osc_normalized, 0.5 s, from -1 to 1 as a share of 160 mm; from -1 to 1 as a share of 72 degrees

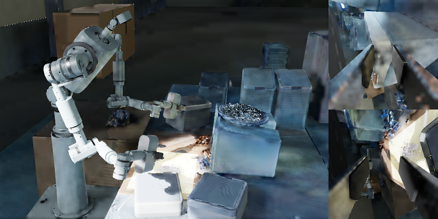R 407 -344 190, 37 86 -35, -15 -31 -94, 47. L 465 345 158, 42 82 -38, -21 -32 -92, 28. Camera 570 -1774 921, -10 93 -34, 99 10 0

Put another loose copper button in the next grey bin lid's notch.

[0.000, 0.000, 0.000, 0.000, 0.000, 0.000, -0.10, -0.054, -0.084, 0.097, -0.001, 0.004, -0.006, -0.02]
